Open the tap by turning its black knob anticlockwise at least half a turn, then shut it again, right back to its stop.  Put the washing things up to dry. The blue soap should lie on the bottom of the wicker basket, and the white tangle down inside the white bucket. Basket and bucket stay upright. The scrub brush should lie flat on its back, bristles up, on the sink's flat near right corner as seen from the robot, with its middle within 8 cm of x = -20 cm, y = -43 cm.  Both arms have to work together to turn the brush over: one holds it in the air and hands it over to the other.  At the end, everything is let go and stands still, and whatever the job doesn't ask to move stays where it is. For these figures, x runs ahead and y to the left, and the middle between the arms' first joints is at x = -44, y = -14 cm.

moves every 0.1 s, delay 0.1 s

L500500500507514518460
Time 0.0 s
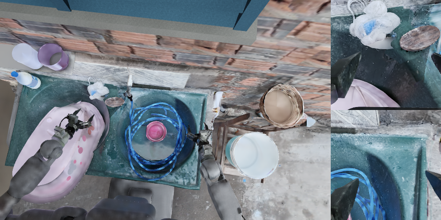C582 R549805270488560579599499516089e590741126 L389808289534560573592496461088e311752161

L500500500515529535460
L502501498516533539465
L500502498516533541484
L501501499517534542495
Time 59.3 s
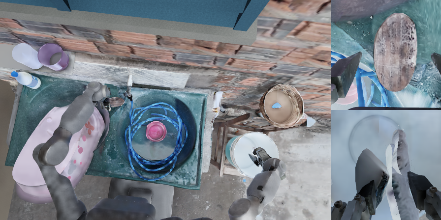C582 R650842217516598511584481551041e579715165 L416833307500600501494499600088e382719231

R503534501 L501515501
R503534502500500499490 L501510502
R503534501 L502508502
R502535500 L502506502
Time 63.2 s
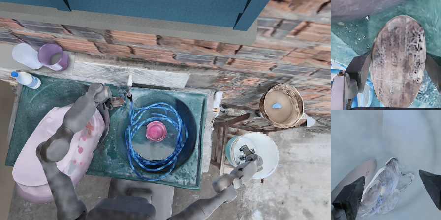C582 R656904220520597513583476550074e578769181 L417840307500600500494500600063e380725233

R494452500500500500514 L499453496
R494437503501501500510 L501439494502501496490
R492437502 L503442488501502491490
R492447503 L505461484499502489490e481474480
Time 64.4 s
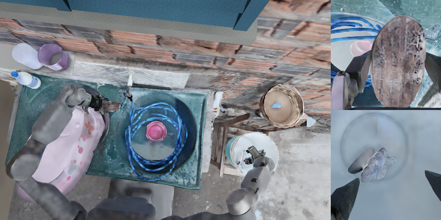C582 R650858220520597512583476550087e579722172 L420809294533594496500504600063e359711218

R489470499501499502500 L508488487499503489490e488498490
R488464502502499502500 L504487487499502489490
R492474502 L503491490499501493490
R487477502502498503500 L508491490500501492490
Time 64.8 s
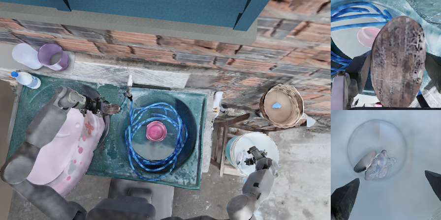C582 R646847220518597514583477551087e577713168 L422806289545589493504506600063e353712215

R480474501502497506500 L513489487500502489490
R478469503503497506500 L512489486499502488490
R486478503503498503500 L509492491499502492490
R481482503503497505500 L513493489499502491490
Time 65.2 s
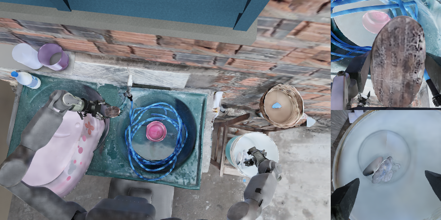C582 R640838221512598517583481553087e575707164 L426802285556582491506507600063e348714212

R473481503504496508500 L520491486499502488490
R476480504504496507500 L518493487499502488490e493504496
R475480504505496507500 L523494486499503488490e495504498
R472480504505496508500 L526494484499503487490
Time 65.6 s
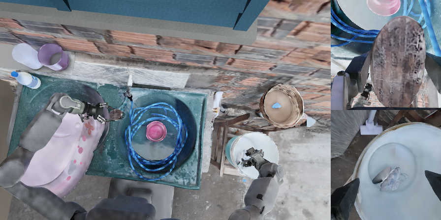C582 R631831222503597523581485556087e573702158 L432799280568573487510508599063e345717211

R470479504505496509500 L531495483499503485490
R470478505505495509500 L532496484499502486490
R470478505505495509500 L533497484499502487490
R470478505505496509500 L534496484499503487490
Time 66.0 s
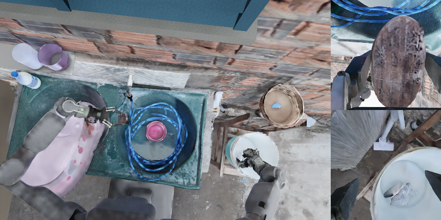C582 R618821225487594530578491561087e572698151 L445796273581556483516507599063e342722212

R470479504505496509500 L533497484499503487490e505508509
R470479504505495508500 L533497485499502487490e506508510
R470479504505495508500 L533498484498503488490
R470478504505495509500e502501482 L533498484498503488490
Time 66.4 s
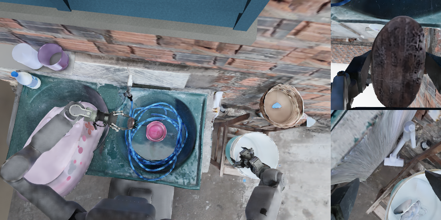C582 R605813227474590536575495566087e571696145 L458794267590540480520505598063e343726215

R470479504505495509500e503502482 L534497485499503487490
R469479506505496509500 L533497484499503487490
R468479506505495509500 L533497484498502488490
R468479506506495509500 L534496485498502487490
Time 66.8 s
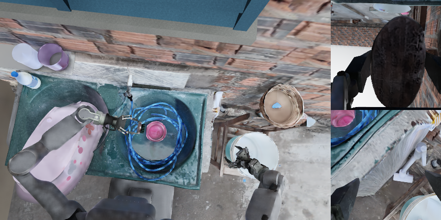C582 R593805228461583539571500571087e572696139 L471793261594522476524503597063e347733220

R468480505506495510500 L534496484499503487490
R467481504505495510500 L533498485499503487490
R467482505505495509500 L533496486499502487490
R466482506505494509500 L532497486498502487490e512535512
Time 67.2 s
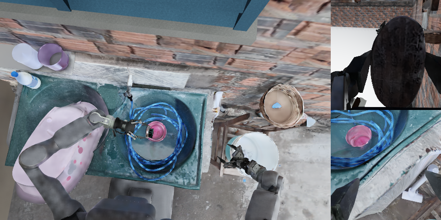C582 R582798230450575542566503575087e572697135 L482791255596506472528501596063e352740225

R465484506505494509500 L519498492499502493490e503531505
R465485506505495509500 L506499499
R464486505505495510500 L500496504
R464487505505495510500e510515491
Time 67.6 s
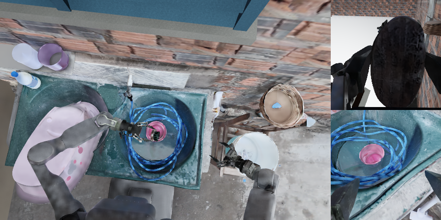C582 R569791233438566543560504580087e573699132 L490791250595496469531499595063e354750228

R463489505505494510500e511517493 Le493514496
R462489506506494510500 Le492517495
R463491506506495509500 L500498502
R463492506505495509500
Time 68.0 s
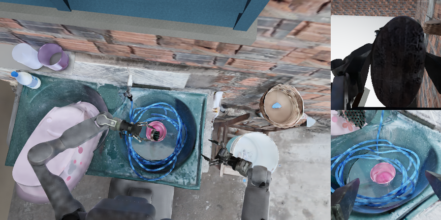C582 R553787236426552543553505585087e578705130 L490791251595495470530500595063e353754227

R462493506505494510500
R462495506505495510500
R462497506504495509500 Le495511496
R462497506504495509500 Le495511496
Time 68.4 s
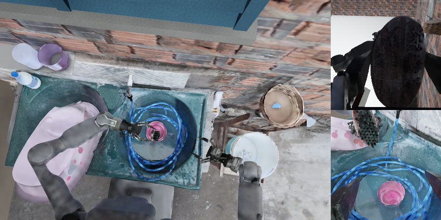C582 R539784239418539541546505588087e582713130 L491790251595496470530499595063e353754226

R463498506505495509500e515534504
R462499505505494509500e515539504
R462497506505494510500
R463498506505495510500
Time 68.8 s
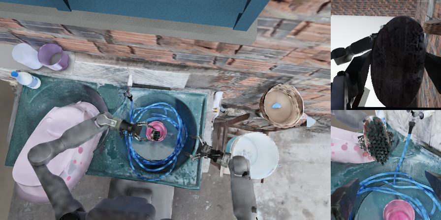C582 R526784242412528538540504591087e586723132 L491790251595495470530499595063e352756226

R478499504503497506500
R480498503502498505500
R478498504503497505500
R477500502502497506500
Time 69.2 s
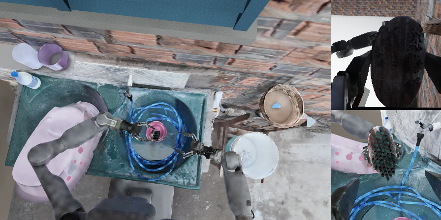C582 R514783245407517534535502594087e590735135 L491790251595495470530499595063e352757226

R487501501501498504500
R489503500500498502500
R489501501501498502500
R490501502501499502500 Le498505498
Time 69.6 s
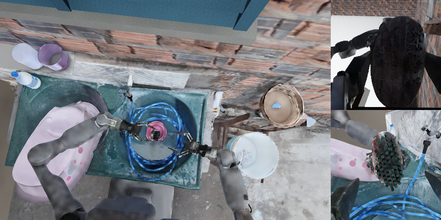C582 R508782246406510532532501595087e590735141 L490790251595496470530499595063e351757226

R491501502501499502500 Le498505498
R492501501
R492501501500499501500
R492499501501499502500
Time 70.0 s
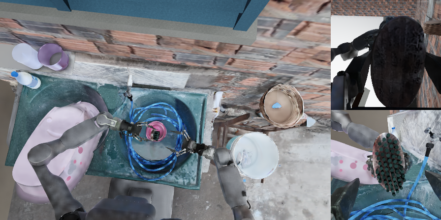C582 R505783247405508531531500595087e589733145 L490791251595496470530499595063e351758225

R492500501501498502500
R495500500e501507502
R499501500e502509497
R502499501
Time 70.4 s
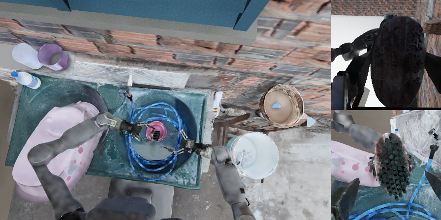C582 R502783247404506529529500596087e589733148 L491790251595495470530499595063e351758225

hold
hold
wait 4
R488500503500497499500
R476501506499494497500
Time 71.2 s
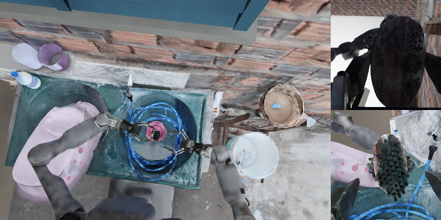C582 R502782248404505529529500596087e589734148 L491790251595496470530499595063e351758225

R480501504499495497500
R484502504500496498500
R484502505500497498500e495498517
R482501505500496498500e495499516
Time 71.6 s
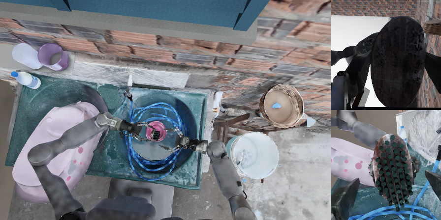C582 R494783249403509522522500597087e586729157 L491790251595496470530499595063e351758225

R487500504500497499500
R489500503
R491500502
R491500502
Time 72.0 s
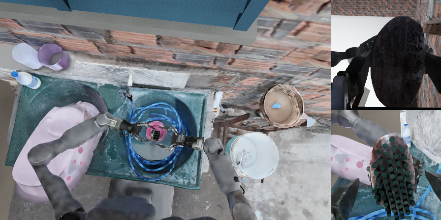C582 R490783251402511519519500598088e585729161 L490790251595496470530499595063e351758225

R493500502
R493500501e501505502
R492499502e501506501
R493499502
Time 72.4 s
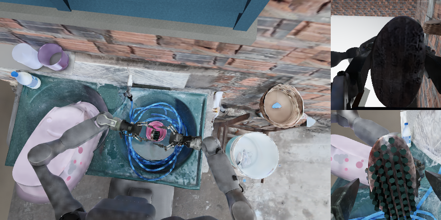C582 R487784252402511519519500598088e585729163 L490790251595496470530499595063e351758225

R495500501
R497500500500500500460
R498499500500500500460
R498499500500500500460
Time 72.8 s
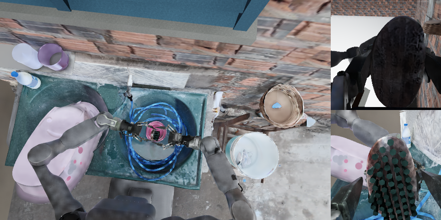C582 R486783252402510519519500598071e585730163 L490790251595496470530499595063e351758225

R498500500500500500460
R498500500500500500460
R499499500500500500460
hold
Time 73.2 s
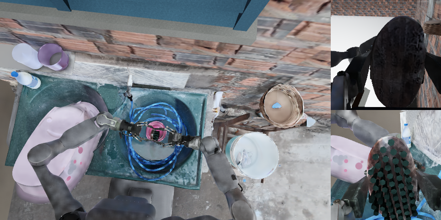C582 R486784252402511519519500598063e585729164 L490790251595496470530499595063e351758225

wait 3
L501500500500499500524
L501500500500499500524
L500500499500500500521
L499501499500500500508
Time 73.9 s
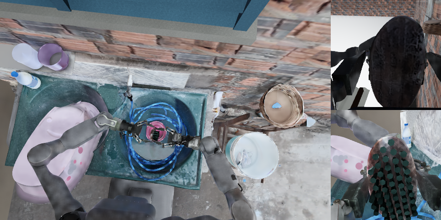C582 R485783252402511519519500598063e585729163 L491790251595495470530499596081e351758225

L499501500
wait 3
R515499498 L487501504
R529498495 L474501507
R537499494501499497490 L467502511
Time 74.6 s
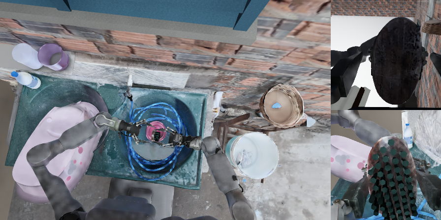C582 R489783251402510518518500598063e585730162 L487791251595495470530499595086e349758224

R536501491503497494490 L468502510
R529503488505494490490 L468502510
R523507483506492487490 L467502511
R518507482507491486490 L467502511
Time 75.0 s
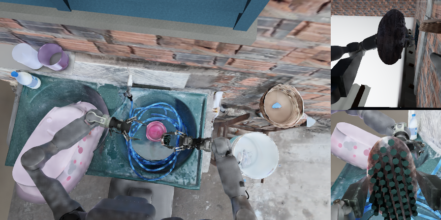C582 R501785245403521511510495599063e587731155 L474791255595496470530499595086e344758220

R516508481507491485490 L468502511
R515508481507491485490 L482500507e497497497
R515507480508490486490 L494499504e500497501
R515508480507490486490
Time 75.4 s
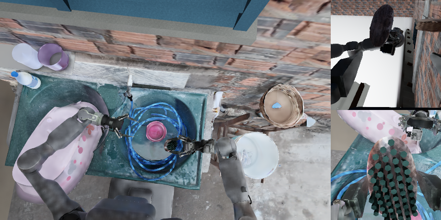C582 R507789236409542501494485599063e587729150 L464792259596495471529500596086e340758217

R514507480507490486490
R513507479507490486490
R513508479507490486490e498488488
R513508479507490485490e497485488
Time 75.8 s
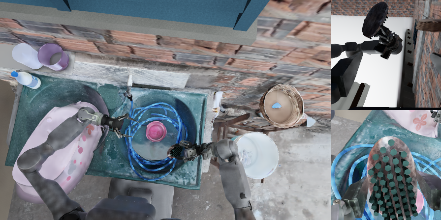C582 R513793227421561493475480595063e587727146 L464792259596496471529499596086e341757217

R515509478507489484490
R513508478507489485490
R513508479507490486490
R513508479507490486490e494481484
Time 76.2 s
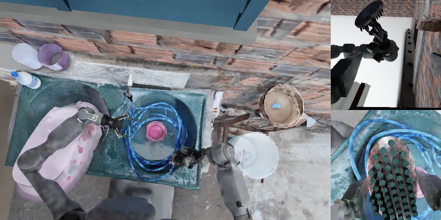C582 R520797219439579488457480588063e586723140 L464792259595495471529499596086e341757218

R512508479507489486490e490472484
R516509477507489484490
R514509478507490485490
R512508478507490485490e488476481
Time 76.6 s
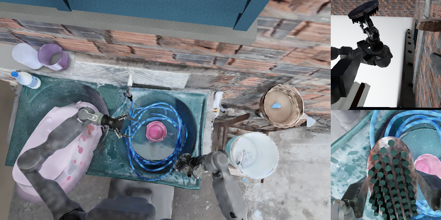C582 R526801210460591488440484578063e584717134 L464792259595495471529499596086e341757218

R512509478506489485490e482466480
R517510476506489484490
R515510476506490485490
R511516479506490486490e485480481
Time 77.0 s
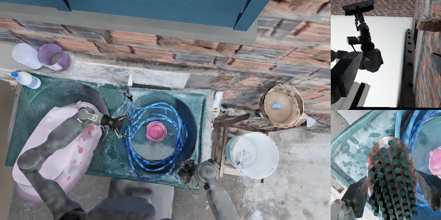C582 R532805201483598492426493567063e579709127 L464792259595495471529499596086e341757218

R510523481506490487490e485478486
R509530481503493489490
R504533484502495492490
R501536487502495495490
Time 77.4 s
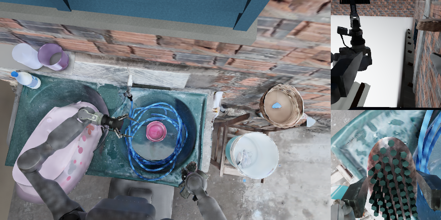C582 R537815196502600500418502558063e576705123 L464792259595495471529499596086e341757218

R500536488501495496490
R498523491499498498490e504505511
R496520493499499500490e504505512
R500521497
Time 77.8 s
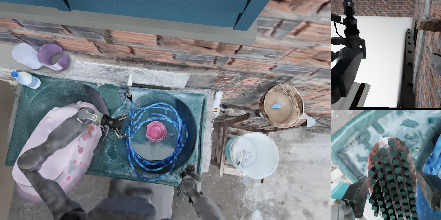C582 R538826193508600502416506554063e579709126 L464792259595495471529499596086e341757218

R498522494499499500490
R498516496
R497513497
R498511499
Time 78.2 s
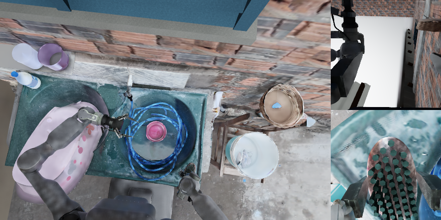C582 R538833192509600502416507553063e582713130 L464792259595495471529499596086e341757218

R498510499
R499508500
R499508500
R499508500
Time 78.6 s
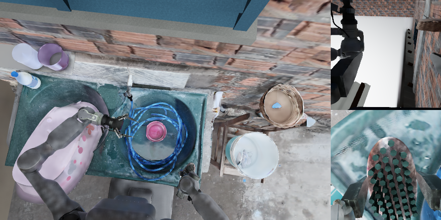C582 R538836192509600501416507553063e583715131 L464792259595495471529499596086e341757218

R499506500
R499505500
R499504501
R499503500
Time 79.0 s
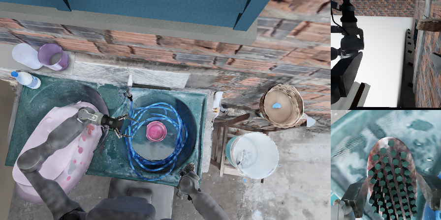C582 R538838192509600501416507553063e584717133 L464792259595495471529499596086e341757218

hold
hold
hold
R499501501500500500518
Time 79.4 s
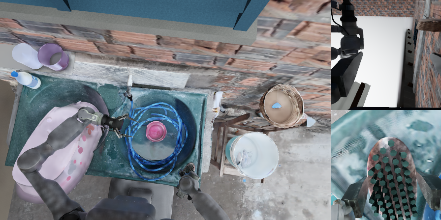C582 R538839192509600501416507553063e584717133 L464792259595495471529499596086e341757218

R499501500500500500518
R500500500500500500516
R500500500500500500507
hold
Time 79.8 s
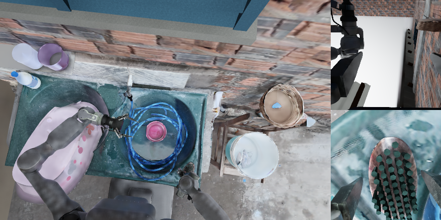C582 R537839192509600501416507553080e584717133 L464792259595495471529499596086e341757218

hold
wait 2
R499477500
R499454501
R510444511502499498500
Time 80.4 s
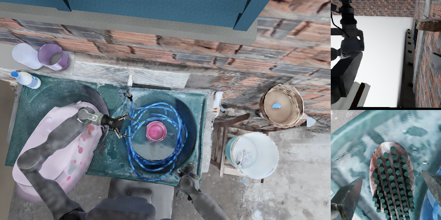C582 R536833191507600499416506554081e582714130 L464792259595495471529499596086e341757218

R518444517503499498500
R522445520503501498500
R523446521503501498500
R516467515e484483487
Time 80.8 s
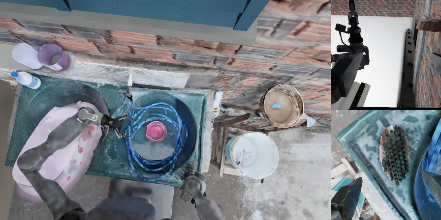C582 R540815194507600500415506553081e574703121 L464792259595495471529499596086e341757218

R508487508e492490495
R502498500
hold
hold
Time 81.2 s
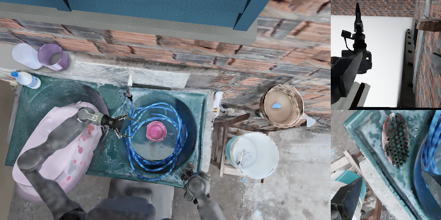C582 R544806197509600502415507553081e570699117 L464792259595495471529499596086e341757218

hold
hold
hold
hold
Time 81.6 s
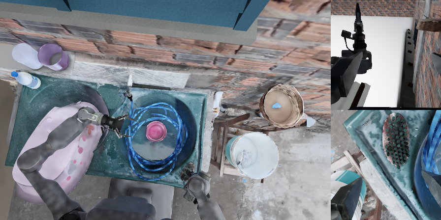C582 R544806197509600502415507553081e570699117 L464792259595495471529499596086e341757218

hold
hold
hold
hold
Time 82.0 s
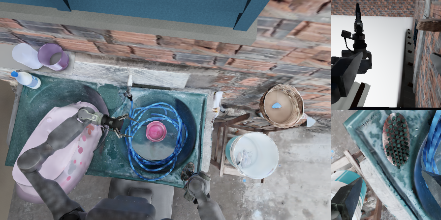C582 R545806197509600502415507553081e570699117 L464792259595495471529499596086e341757218

hold
hold
hold
